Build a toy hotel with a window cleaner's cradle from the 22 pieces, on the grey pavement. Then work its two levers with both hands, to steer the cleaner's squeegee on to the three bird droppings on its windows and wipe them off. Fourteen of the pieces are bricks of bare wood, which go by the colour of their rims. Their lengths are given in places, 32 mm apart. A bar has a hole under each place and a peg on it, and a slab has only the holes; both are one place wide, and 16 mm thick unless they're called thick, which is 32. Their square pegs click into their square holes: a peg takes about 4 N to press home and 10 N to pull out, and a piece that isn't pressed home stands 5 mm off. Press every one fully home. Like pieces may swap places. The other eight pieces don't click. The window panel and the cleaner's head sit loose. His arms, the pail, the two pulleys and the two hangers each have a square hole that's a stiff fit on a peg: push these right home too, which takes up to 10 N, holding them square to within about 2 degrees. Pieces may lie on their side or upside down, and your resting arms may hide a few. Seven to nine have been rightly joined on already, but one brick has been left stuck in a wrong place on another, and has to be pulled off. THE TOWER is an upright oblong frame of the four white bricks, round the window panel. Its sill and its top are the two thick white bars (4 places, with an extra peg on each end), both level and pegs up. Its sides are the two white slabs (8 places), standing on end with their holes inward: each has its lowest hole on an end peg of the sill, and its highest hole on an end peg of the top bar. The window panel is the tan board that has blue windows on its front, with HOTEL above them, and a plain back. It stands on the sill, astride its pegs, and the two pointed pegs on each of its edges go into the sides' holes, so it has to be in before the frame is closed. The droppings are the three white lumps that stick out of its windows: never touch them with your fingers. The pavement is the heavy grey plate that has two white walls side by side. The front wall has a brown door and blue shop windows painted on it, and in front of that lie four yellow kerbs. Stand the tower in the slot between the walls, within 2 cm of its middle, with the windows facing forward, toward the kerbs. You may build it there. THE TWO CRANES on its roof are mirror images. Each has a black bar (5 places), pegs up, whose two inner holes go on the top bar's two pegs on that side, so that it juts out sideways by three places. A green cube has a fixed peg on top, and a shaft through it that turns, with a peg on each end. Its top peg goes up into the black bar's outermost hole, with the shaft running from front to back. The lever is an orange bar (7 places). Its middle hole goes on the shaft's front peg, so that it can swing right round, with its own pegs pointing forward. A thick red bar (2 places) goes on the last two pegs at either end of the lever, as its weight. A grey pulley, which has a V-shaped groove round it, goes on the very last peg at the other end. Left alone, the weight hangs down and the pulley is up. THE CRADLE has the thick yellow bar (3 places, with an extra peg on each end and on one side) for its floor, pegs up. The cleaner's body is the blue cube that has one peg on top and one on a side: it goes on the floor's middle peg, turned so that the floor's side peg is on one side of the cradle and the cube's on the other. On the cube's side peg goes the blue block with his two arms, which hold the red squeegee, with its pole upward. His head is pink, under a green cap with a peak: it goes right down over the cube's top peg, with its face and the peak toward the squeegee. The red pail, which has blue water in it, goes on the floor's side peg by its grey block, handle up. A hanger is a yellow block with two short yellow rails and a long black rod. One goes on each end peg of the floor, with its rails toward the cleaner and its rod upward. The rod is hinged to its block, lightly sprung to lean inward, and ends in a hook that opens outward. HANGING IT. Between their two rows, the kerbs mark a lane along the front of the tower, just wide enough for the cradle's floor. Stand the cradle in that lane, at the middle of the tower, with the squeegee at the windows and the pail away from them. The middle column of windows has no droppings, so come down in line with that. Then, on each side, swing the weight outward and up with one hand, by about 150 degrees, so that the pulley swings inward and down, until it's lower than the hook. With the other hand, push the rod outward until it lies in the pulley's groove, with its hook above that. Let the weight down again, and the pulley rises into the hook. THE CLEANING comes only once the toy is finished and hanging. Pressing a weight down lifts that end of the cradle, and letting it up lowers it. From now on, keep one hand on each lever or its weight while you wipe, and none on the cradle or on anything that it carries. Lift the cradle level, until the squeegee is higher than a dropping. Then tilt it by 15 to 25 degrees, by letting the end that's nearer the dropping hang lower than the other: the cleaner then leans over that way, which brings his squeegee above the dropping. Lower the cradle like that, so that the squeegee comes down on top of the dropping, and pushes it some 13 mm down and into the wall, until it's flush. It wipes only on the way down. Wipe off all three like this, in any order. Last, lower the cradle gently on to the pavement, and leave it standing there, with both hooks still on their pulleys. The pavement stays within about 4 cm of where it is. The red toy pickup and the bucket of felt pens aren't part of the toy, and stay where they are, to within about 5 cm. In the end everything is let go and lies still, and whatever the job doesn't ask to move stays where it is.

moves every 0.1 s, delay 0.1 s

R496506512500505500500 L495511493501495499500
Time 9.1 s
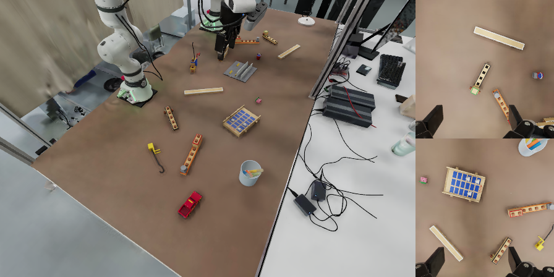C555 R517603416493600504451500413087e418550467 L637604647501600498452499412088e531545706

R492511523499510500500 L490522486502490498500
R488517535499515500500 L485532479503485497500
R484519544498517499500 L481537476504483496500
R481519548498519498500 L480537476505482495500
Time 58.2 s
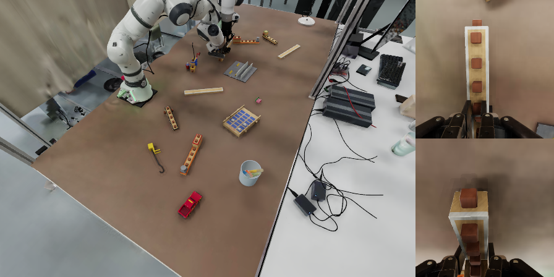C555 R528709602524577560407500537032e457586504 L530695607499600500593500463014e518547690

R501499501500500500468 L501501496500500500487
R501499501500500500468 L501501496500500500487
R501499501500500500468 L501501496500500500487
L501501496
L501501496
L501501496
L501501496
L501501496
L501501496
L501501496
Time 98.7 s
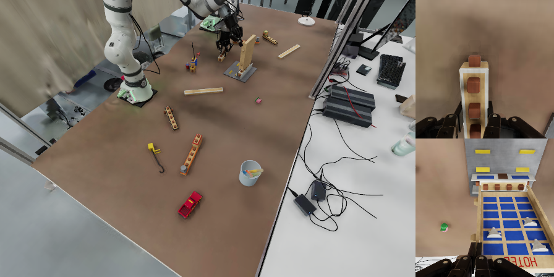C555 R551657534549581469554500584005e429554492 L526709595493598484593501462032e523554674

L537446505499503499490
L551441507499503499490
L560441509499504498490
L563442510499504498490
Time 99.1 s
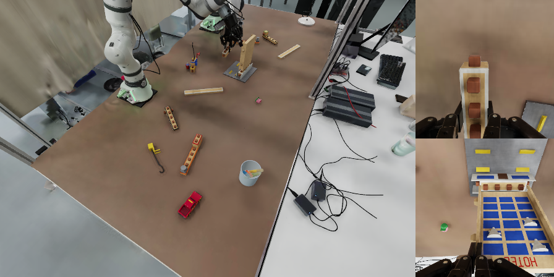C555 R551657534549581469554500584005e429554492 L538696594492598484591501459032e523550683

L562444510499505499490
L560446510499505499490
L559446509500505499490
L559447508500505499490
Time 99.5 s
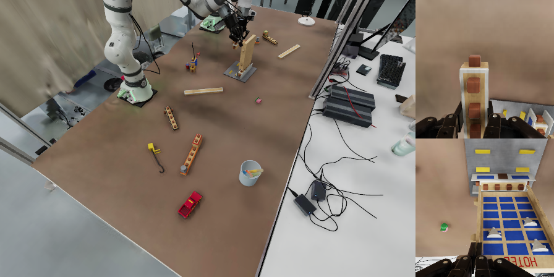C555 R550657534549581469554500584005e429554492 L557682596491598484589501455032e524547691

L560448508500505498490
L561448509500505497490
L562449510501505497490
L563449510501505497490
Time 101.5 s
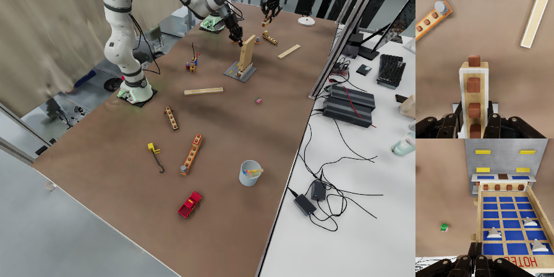C555 R550657534549581469554500584005e429554492 L599650599490598485583500444032e531547695

L498500501
L499500502
L499501502
L499501502
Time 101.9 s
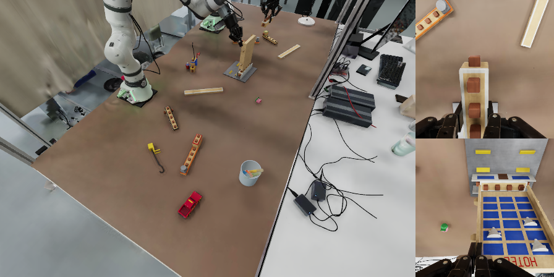C555 R550657534549581469554500584005e429554492 L599649599490598485583500445032e530547696

L499501502
L499501501
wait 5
R500502500
R501504499501500499494
R501504499
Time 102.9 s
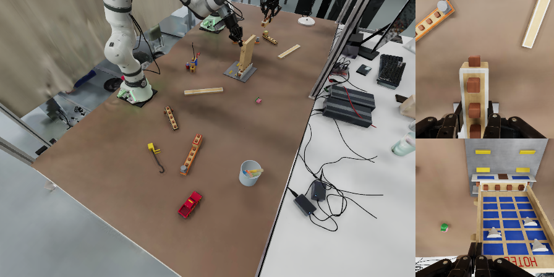C555 R550658534549581469554500584005e429554492 L599649599490598485584500445032e530547696

R501503500
R502504500
R503506500
R503508501
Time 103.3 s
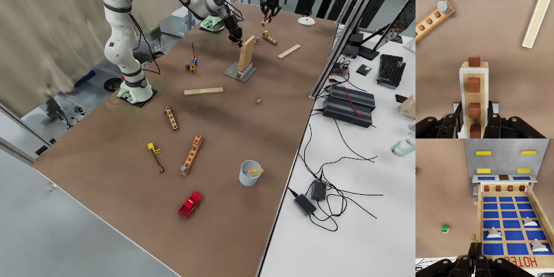C555 R550658534549581468554500584005e429554492 L599649599490598485584500445032e530547696

R503510501
R504511502
R504512502
R504511502
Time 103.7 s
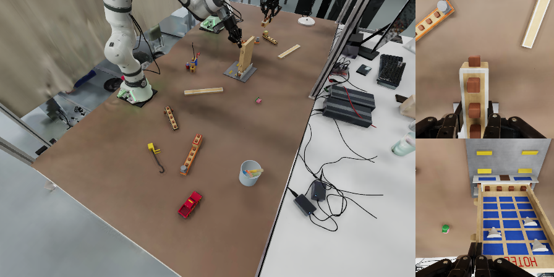C555 R549659533550580468554500584005e429554492 L599649599490598485584500445032e530547696

R504511503
R504510503
R504510504
R505509504
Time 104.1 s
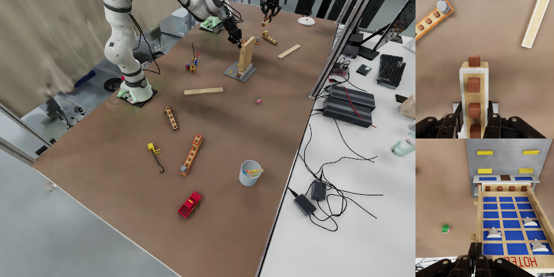C555 R549660533550580468555500584005e429555492 L599649599490598485584500445032e530547696

R505508504
R505507504
R504505504
R504502503
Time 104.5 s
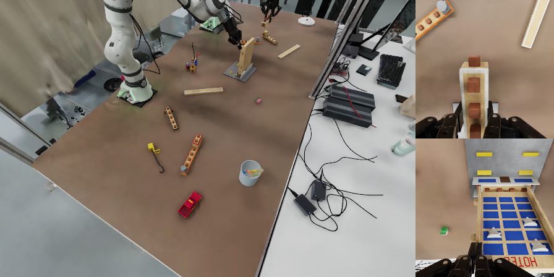C555 R549662533550581469554499584005e430555492 L599649599490598485584500445032e530547696

R503500503
R503500503
R502500503
R502500502
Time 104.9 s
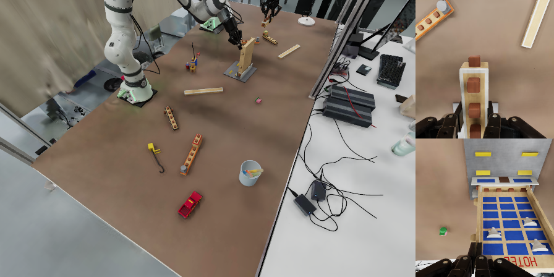C555 R550662534550581469554499584005e431555492 L599649599490598485584500445032e530547696

hold
hold
hold
hold
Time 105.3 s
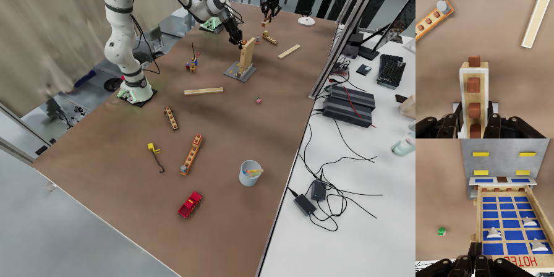C555 R551662534550581470554498584005e431556492 L599649599490598485584500445032e530547696

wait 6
R499500499499500500514
R499500499499500500511
R499500499499500500510
hold
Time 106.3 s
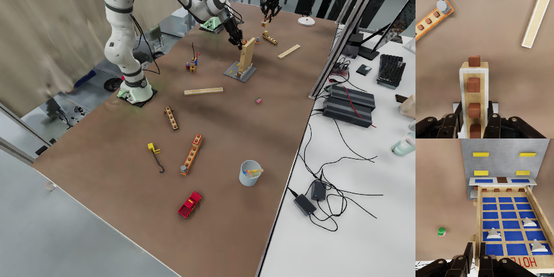C555 R551662534550581470554498584016e431556492 L599649599490598485584500445032e530547696

R499499498
R499499498
R499499498
hold
hold
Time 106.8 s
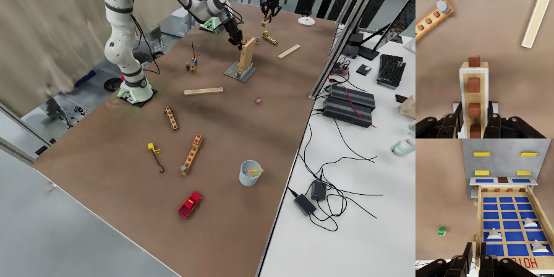C555 R550662534550581469553499585016e431556492 L599649599490598485584500445032e530547696

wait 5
R498497502
R496496503501500500500
R493492505 L493500490
R490488506 L485499479
R486485507 L478498468
R483484507 L474496460
R480484507 L473495455
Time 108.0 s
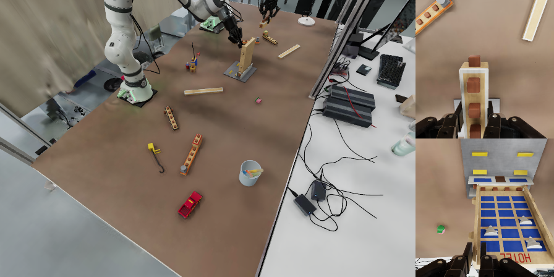C555 R550660536552580470553498585016e430555492 L594649594490598485582499443032e530547695

R482489505 L483496465
R481488504 L485496465
R479486504 L485496464501497500490
R477483505 L481496460501497500490
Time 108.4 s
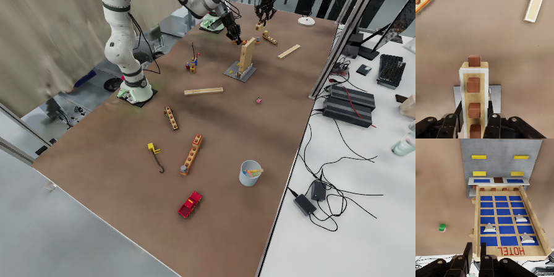C555 R547656538552580469553498585016e426553493 L587648584490598484582499443032e530548691

R479486503 L485497467
R476489491500500502529 L484497466
R472493479500501501529 L484497464502498499490
R468495469500501501526 L481496460502498499490
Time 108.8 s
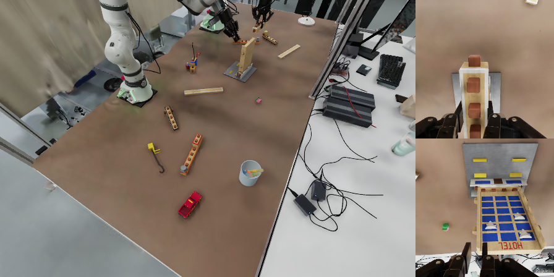C555 R542652538552579468554498584029e420550493 L580648573490598483583499444032e530550686

R474496473501501501517 L486496468502498499490
R476499467502501500508 L485497467502498500490
R478503462502502499500 L484497466503498500490
R478508456502502499500 L481496462503498500490
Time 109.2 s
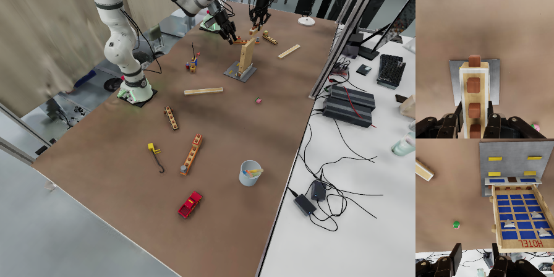C555 R536651529552578466556499583046e413548492 L574647563490598482583498444032e531552681

R482506465503502499500 L485497470503498499490
R493512468502502498500 L484497469503498499490
R503517470502502497500 L484497468504498500490
R512524468502502496500 L481496464504498500490
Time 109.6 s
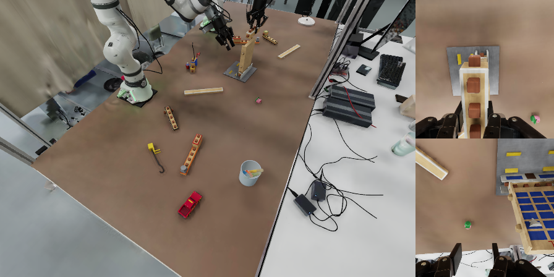C555 R534654518552577464558499581046e409546491 L567646554490598482583498444032e531555675

R512522476503501498500 L486497471504498500490
R517527478503501498500 L491503478503498499490
R521530480503501498500 L497508485503498499490
R526533478503501498500 L499512489503498499490
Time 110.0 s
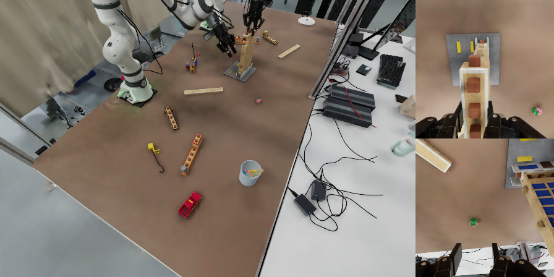C555 R536659509554575462560498580046e412547489 L562646547490598482582499443032e532558671

R524529484504501499500 L501509491503498499490
R527530484504501499500 L501505493502497499490
R530530483504501498500 L502501494502497499490
R532533480504501497500 L503499496502498499490
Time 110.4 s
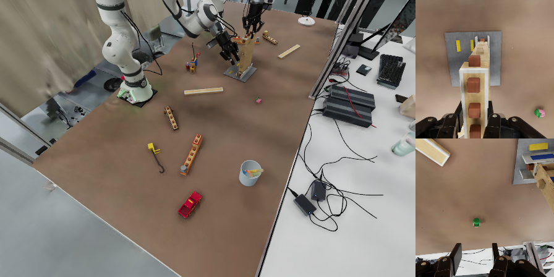C555 R542668501554574460562497578046e421550486 L562649545489598484583500444032e532559668

R527529485504501498500 L503498496
R528531484504501499500 L502499497
R529531483504501499500 L501499498
R532533480504501498500
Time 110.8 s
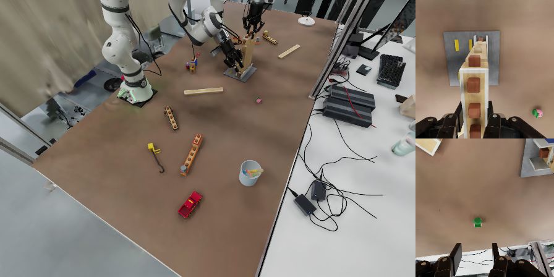C555 R548675495555573459563496577046e428554484 L562649544490598484583499445032e532560668

R527529484504501498500
R527531482504501498500
R528533481504501498500
R531535479504502498500
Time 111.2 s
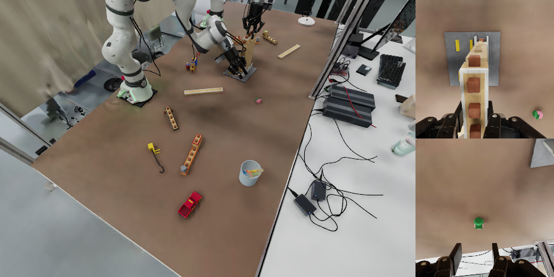C555 R555683488556571457565494576046e437559481 L562649544490598485584500445032e532561667

R526530484504501499500
R527532483504501499500
R527531483504501498500
R526530483504501498500
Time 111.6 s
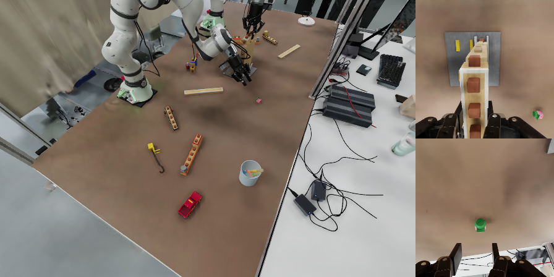C555 R560689482556570456566493574046e443564479 L562649544490598485584500445032e533561667

R524529484504501498500
R520524489504500499500
R517521492504500499500
R515518494504500500500
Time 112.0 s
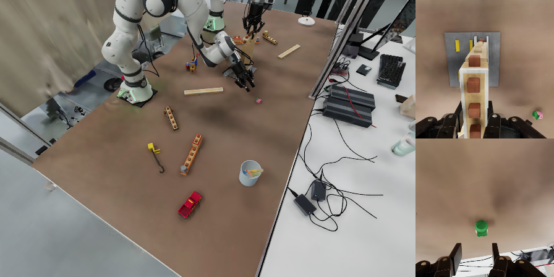C555 R566696476557569455568492573046e449570477 L563649544490598485584500445032e533561667

R513516495503500500500
R512514495503500500500
R511514495503499499500
R510513495503499499500
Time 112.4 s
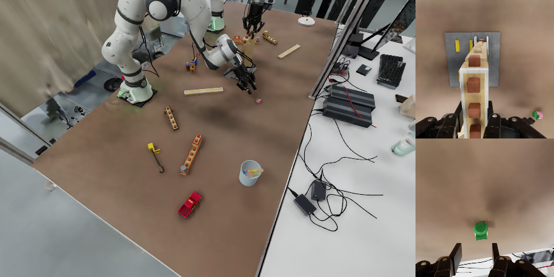C555 R568698475557568455568492573046e451573476 L562649544490598485584500445032e533561667

R510514495503500500500
R509513496504500500500
R508511498504500500500
R506509499504499500500
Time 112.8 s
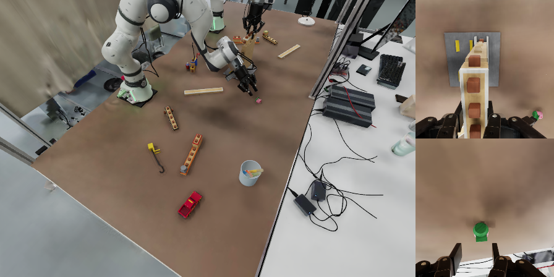C555 R570700473557568454568491572046e453575476 L562649544490598485584500445032e532561667

R504508500504499500500
R503507501504499500500
R503507501503499501500
R503507501503499501500
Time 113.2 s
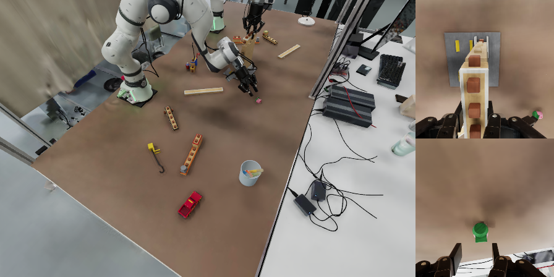C555 R570700473558568454568490572046e453575476 L562649544490598485584500445032e532561667

R503506500
R502505500
R502503501
R501501502
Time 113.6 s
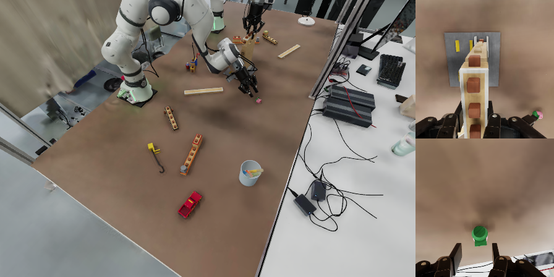C555 R571702472557569456568489572046e454576475 L562649544490598485584500445032e532561667

R500499502
R500499502
hold
hold
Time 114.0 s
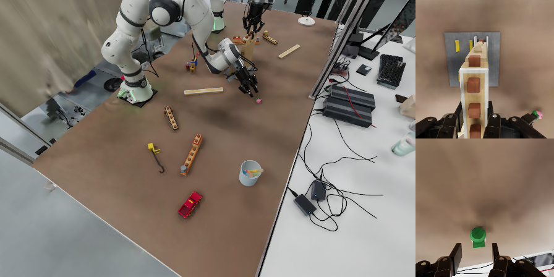C555 R571702473558570457568488572046e454577475 L562649544490598485584500445032e532561667

R499499498
R499499498
hold
hold
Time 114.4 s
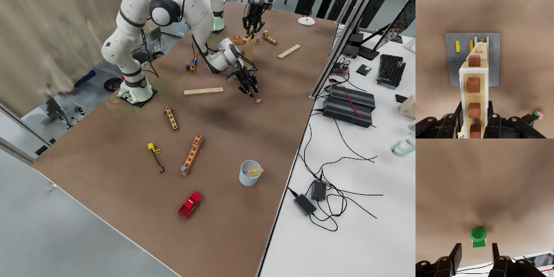C555 R571702473557570457568489573046e454577474 L562649544490598485584500445032e532561667

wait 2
R506506495496500504500 L501503500
R512514490492501509500 L501506500
R516520487492501509500 L501508500
R518525488495502507500 L501509499
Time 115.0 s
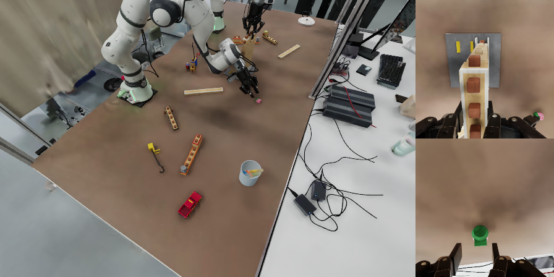C555 R573703470554570453567497574046e456579474 L562650545490599486584501445032e532561667

R515524492497502504500 L502507497
R512520493499502503500 L502504496
R508513496 L502502495
R505507498 L502502494
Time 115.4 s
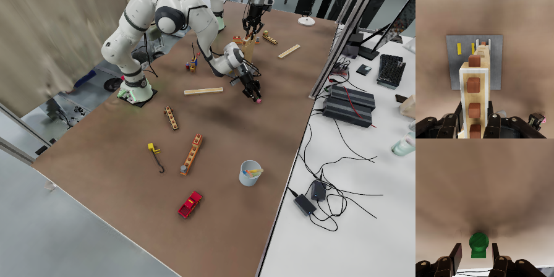C555 R577709468553570452567501574046e459584473 L562651546490599487584501445032e532561667

R502504499 L501502494
R500503499 L501502494
R500503500500502501460 L501502495
R500502500499501500460 L500502496
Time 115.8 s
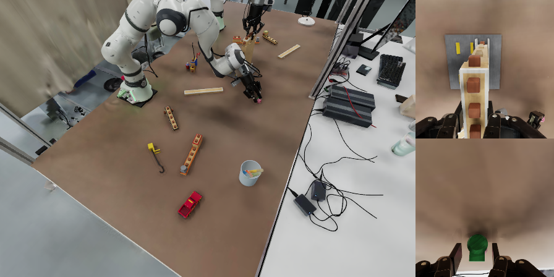C555 R577709467551571452568501573042e460586473 L563651545491598486584500445032e532561667

R500501501499501500460 L500502497
R500501501499500500467 L500502498
R500500501500500500472 L500502498
R499500500500500500472 L500501498
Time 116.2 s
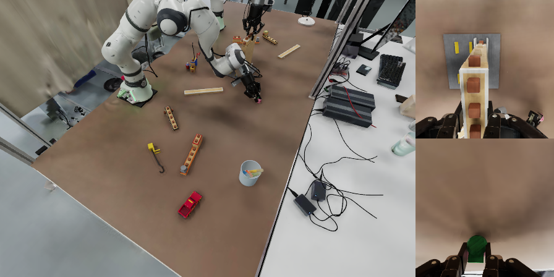C555 R577710468551570451568502573028e460586474 L563651545491598485583500445032e532561667

R499500499500500500472
hold
L499499498
L499499498
L499499498
L499499499
L499499499
R498489499502501500490 L499499499
R497478499504501500490 L499499499
R493474497511503502490
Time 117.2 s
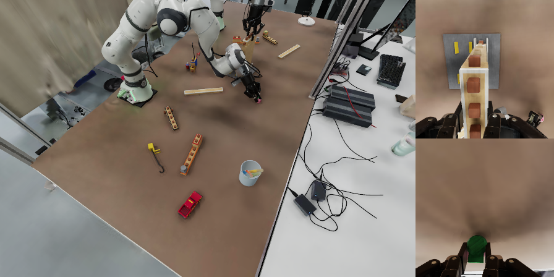C555 R577709468550571451569501572028e459585473 L563652545491598485583500445032e533561667

R489472496518504504490
R483475495524505505490
R479479494526505505490
R477482495527505505490
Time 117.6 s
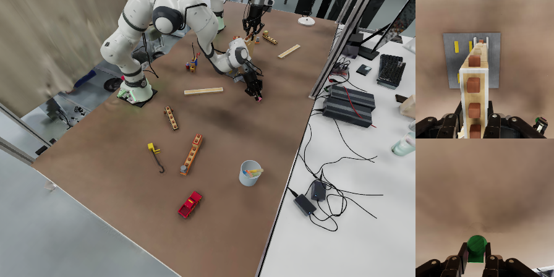C555 R576704465544581462574491566028e456582468 L563651544490598485583500445032e533561667

R476485498527505505490
R476485501527505506490
R477484502527505506490
R478484502527506506490
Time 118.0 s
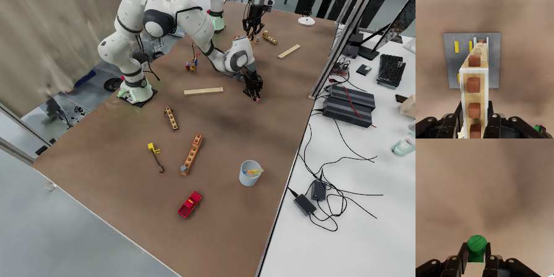C555 R571702463536591480580481557028e451579458 L563651544490598485583500445032e533561667

R479483501526506506490
R479487501525506508490
R480492501525506509490
R482498503525506510490
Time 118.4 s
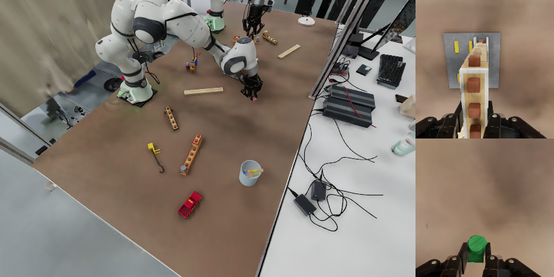C555 R566698460528596502587474543028e445579447 L563652544490598485583500445032e533561667

R484502502525507510490
R488504501525507510490
R490504500525507510490
R492503499525507511490
